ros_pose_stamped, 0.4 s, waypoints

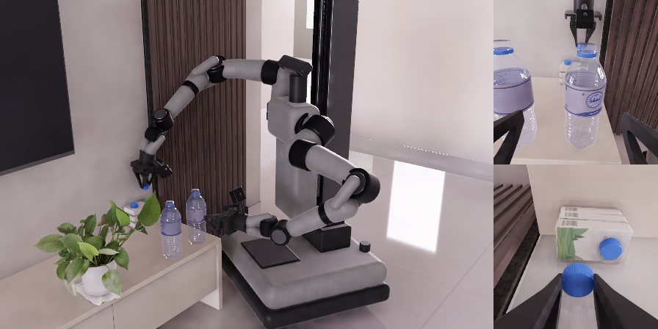R 512 -241 153, 10 -16 -98, 86 51 0, 28. L 351 76 144, 49 -87 -1, -87 -49 1, 89. Base. Camera 884 1636 913, -36 -87 -34, -93 38 0
right_pose: {position: {x: 0.5116, y: -0.2411, z: 0.1526}, orientation: {x: 0.495, y: 0.864, z: -0.047, w: 0.083}}
right_gripper: {position: 0.0277}
left_pose: {position: {x: 0.3506, y: 0.0761, z: 0.1443}, orientation: {x: 0.616, y: -0.355, z: 0.605, w: 0.359}}
left_gripper: {position: 0.0892}
base: {forward: 0.0000, left: 0.0000, turn_left: 0.000}

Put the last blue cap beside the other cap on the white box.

right_pose: {position: {x: 0.5123, y: -0.2489, z: 0.1237}, orientation: {x: 0.499, y: 0.861, z: -0.050, w: 0.082}}
right_gripper: {position: 0.0175}
left_pose: {position: {x: 0.3511, y: 0.0760, z: 0.1450}, orientation: {x: 0.616, y: -0.355, z: 0.605, w: 0.359}}
left_gripper: {position: 0.0900}
base: {forward: 0.0000, left: 0.0000, turn_left: 0.001}
